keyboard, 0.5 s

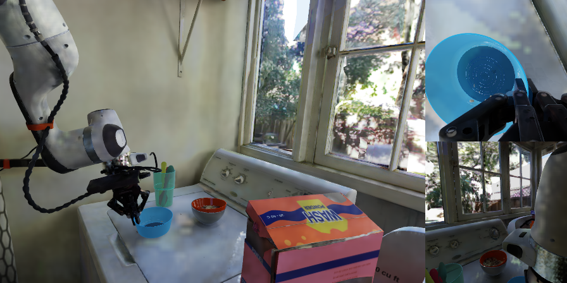R -213 380 706, 29 96 5, -95 29 -6, 3. Camera 422, 1 16 99, 100 -7 0

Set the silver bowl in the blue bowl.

> d1 f1 z35
